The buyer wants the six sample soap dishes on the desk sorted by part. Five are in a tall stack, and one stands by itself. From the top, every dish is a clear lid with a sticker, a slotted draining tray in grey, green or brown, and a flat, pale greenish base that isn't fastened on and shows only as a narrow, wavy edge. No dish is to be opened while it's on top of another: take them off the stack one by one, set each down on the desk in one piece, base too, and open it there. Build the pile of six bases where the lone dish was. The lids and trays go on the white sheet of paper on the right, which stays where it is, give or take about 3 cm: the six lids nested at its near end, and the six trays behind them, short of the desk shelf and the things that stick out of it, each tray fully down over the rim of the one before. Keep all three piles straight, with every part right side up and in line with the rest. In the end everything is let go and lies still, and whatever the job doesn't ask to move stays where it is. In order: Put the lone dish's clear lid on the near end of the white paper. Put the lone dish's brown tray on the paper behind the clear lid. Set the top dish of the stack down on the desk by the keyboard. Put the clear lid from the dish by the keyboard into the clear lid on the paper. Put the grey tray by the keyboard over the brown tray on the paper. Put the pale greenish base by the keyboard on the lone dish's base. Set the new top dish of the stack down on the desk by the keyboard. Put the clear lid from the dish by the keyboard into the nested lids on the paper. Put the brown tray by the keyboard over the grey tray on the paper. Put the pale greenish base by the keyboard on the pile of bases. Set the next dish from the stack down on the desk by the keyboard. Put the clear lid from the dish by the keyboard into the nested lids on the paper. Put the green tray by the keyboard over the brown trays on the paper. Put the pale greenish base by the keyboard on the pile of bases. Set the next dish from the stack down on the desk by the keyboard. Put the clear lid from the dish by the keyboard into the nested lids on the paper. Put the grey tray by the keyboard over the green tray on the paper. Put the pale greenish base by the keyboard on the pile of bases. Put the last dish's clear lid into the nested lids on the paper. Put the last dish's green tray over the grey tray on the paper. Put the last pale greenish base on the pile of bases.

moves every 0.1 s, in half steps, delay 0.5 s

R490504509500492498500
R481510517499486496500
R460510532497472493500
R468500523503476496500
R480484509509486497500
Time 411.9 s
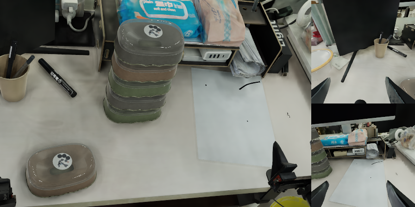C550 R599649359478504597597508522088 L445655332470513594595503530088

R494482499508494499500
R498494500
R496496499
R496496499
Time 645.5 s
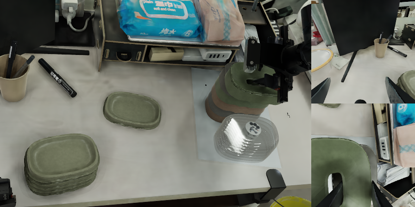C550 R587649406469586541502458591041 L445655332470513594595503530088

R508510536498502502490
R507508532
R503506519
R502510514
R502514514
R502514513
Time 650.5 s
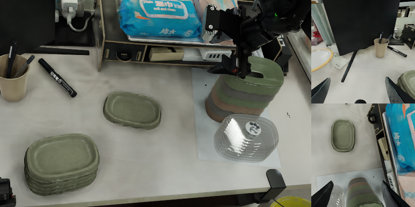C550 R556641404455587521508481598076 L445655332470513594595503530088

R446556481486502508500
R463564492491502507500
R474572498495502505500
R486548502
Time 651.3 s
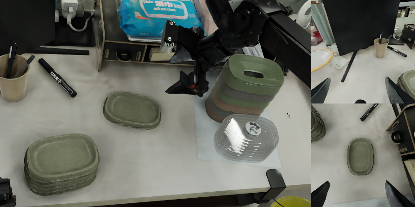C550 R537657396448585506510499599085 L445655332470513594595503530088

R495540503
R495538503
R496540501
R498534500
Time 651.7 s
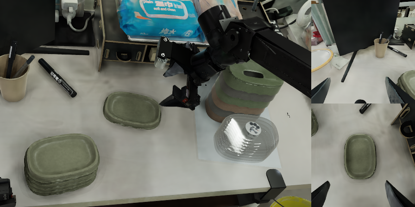C550 R537666396447585506511499599085 L445655332470513594595503530088

R498524500
R498520502
R498518500
R498520500
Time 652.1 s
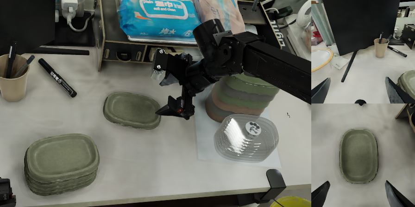C550 R536674397447584507511498599085 L445655332470513594595503530088

R498518498
R498518498
R498512498
R498508500
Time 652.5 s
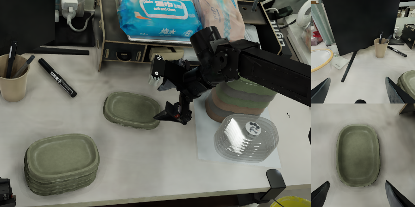C550 R536679397447584507511498599085 L445655332470513594595503530088

R498504498
hold
hold
hold
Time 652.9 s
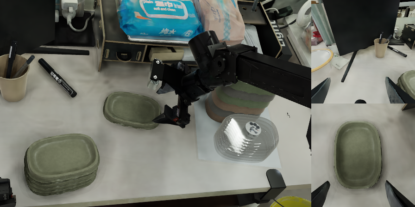C550 R536682397447584507511498599085 L445655332470513594595503530088

R498518498498498500500
R498534500
R492536499
R487526502500496500500
R481510503
R481502503
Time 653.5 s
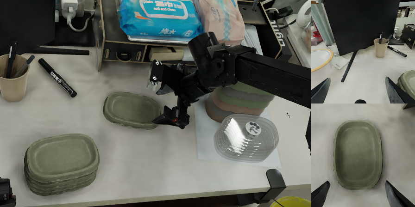C550 R536683397446584507511498599085 L445655332470513594595503530088

R487498502
R493498503
R499500504500502500489
R500500502500502500489
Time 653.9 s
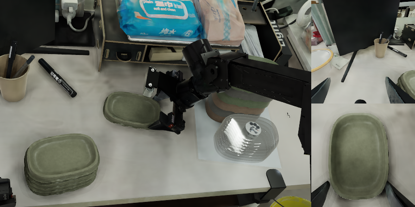C550 R535688397447584505510500600085 L445655332470513594595503530088

R502500502500500500493
R502500502500500500494
R502500502500500500494
R502492500500500500504
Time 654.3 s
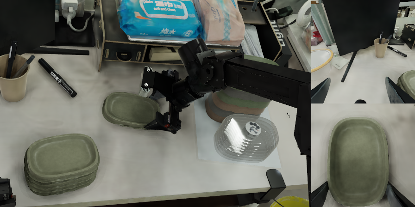C550 R532688397446584505509499600083 L445655332470513594595503530088

R500484500
R495462493
R490444488502496500500
R473418469502490500500
R459406452502486500500
R455422442500484500500
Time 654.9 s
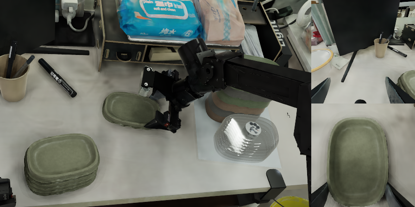C550 R532688397446584505509500600081 L445655332470513594595503530088

R457444442500484500500
R463458445498486498500
R459466444500484498500
R453472441502482500500
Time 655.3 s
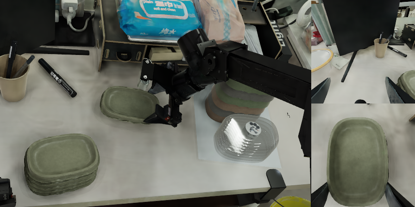C550 R529678394446584503506500600081 L445655332470513594595503530088

R453480441502482500500
R453486441502484500500
R451490443502484500500
R451494443502484500500
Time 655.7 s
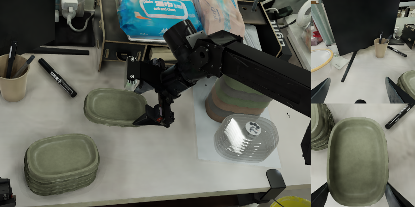C550 R520669383446584497495500600081 L445655332470513594595503530088

R471496467502490500500
R476502472502492498500
R473502469502490498500
R473502469502490498500
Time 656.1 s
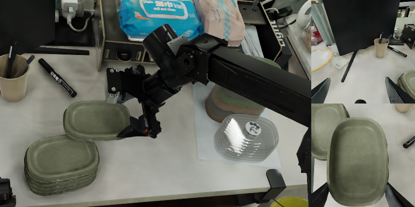C550 R511667372447584490483501599081 L445655332470513594595503530088

R475500467500490498500
R481500479500494498500
R490500488
R492504488502496498500
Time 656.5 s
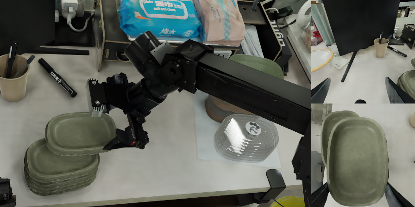C550 R504666364447584487475500597081 L445655332470513594595503530088

R491506490
R491506490502496500500
R489506492
R489506492
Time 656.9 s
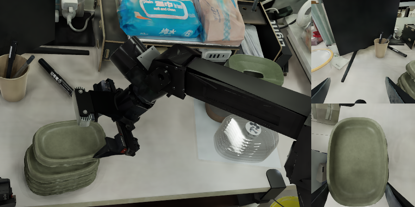C550 R499666359448584484470500595081 L445655332470513594595503530088

R491508490500498500500
R495504493
hold
hold
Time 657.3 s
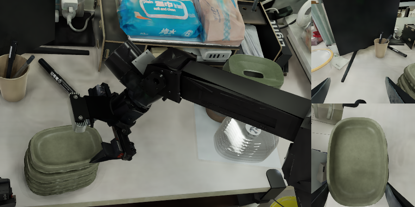C550 R498667357448584483468500595081 L445655332470513594595503530088

hold
R500504502
R502510502
R502510502
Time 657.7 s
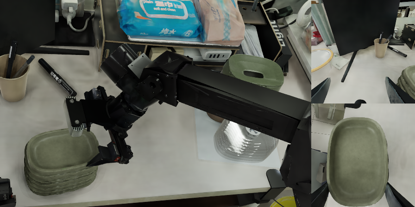C550 R497668355449584482467500594081 L445655332470513594595503530088

R502506502502498498514
R500502502502498500508
R500502502502500500506
hold
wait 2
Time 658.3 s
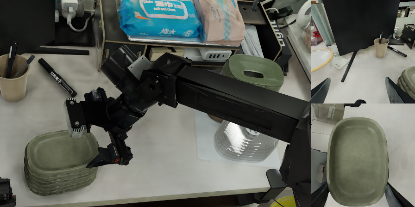C550 R497669355449584482467500594082 L445655332470513594595503530088

hold
hold
hold
hold
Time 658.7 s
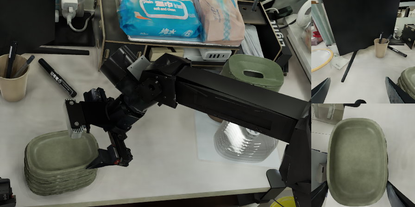C550 R496670355448584482467499594087 L445655332470513594595503530088

hold
R506480499
R513462498
R514430480
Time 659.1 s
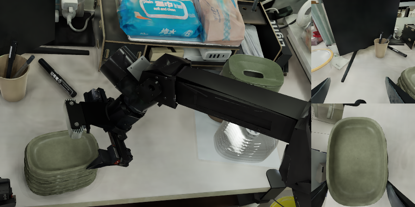C550 R497670356449584483467499594087 L445655332470513594595503530088

R512408466
R507436469
R505476485
R506504499497502495500
R506506501
R504504501
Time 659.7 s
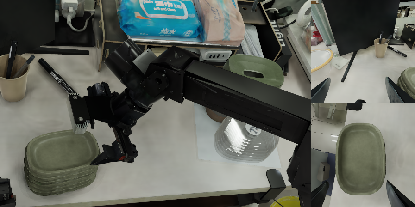C550 R498662354448584483466498594087 L445655332470513594595503530088

R502504500
R502504502
hold
hold
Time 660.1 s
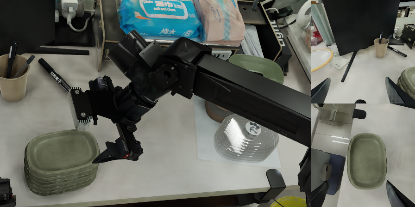C550 R498655351448584483466497594087 L445655332470513594595503530088

hold
hold
hold
hold
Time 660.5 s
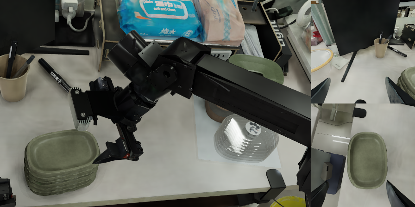C550 R499656351449584483466499594087 L445655332470513594595503530088

hold
hold
hold
hold
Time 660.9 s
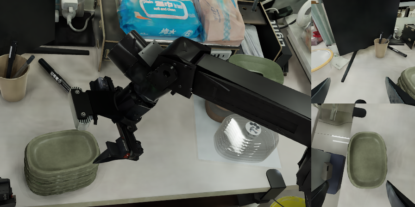C550 R499656351449584483466499594087 L445655332470513594595503530088

hold
hold
hold
hold
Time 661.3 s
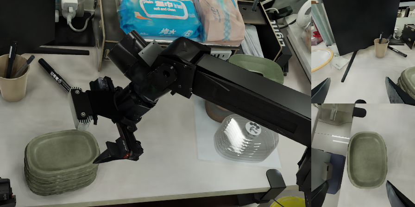C550 R499656351449584483466499594087 L445655332470513594595503530088

done
